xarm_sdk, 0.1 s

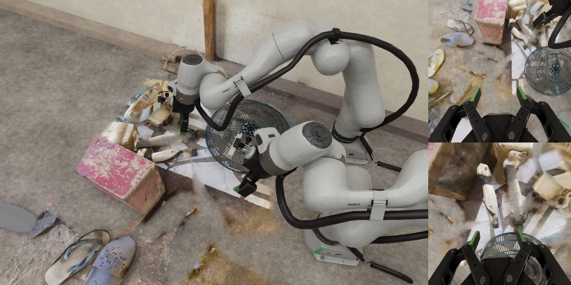R 670 32 182, 14 17 -98, 41 -91 -10, 91. L 348 284 374, 46 0 -89, -2 -100 -1, 90. Camera 273 738 1233, 19 -53 -83, -94 -34 0
right.set_servo_cartesian([670.3, 31.6, 181.9, -174.2, -11.0, 23.0])
right.set_gripper_position(850)
left.set_servo_cartesian([347.9, 284.1, 374.3, -179.1, -27.2, -1.8])
left.set_gripper_position(845)

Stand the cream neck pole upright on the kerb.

right.set_servo_cartesian([704.6, 66.1, 162.0, -172.6, -10.1, 25.7])
